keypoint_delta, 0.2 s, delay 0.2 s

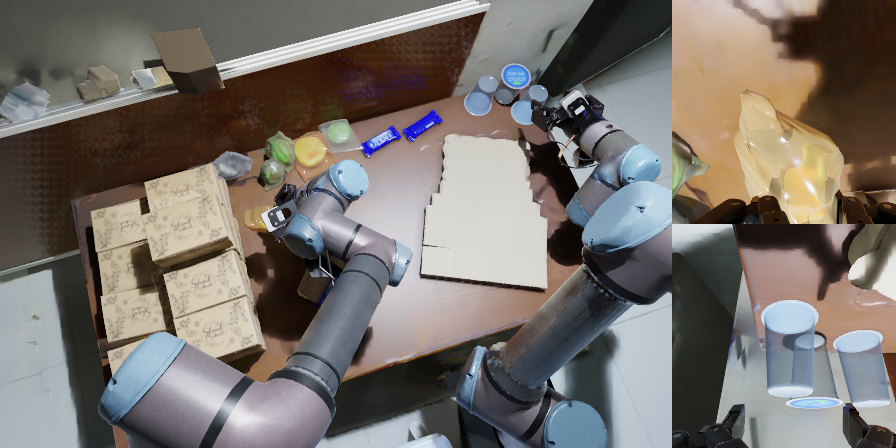R 502 1023 628, -26 50 83, -95 0 -30, 79. L -148 1093 342, -57 82 -2, 3 0 -100, 38. Camera 1146, 0 95 30, 100 0 0

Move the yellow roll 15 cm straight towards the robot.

R500500500504500501496500499 L501507497500500504500500495
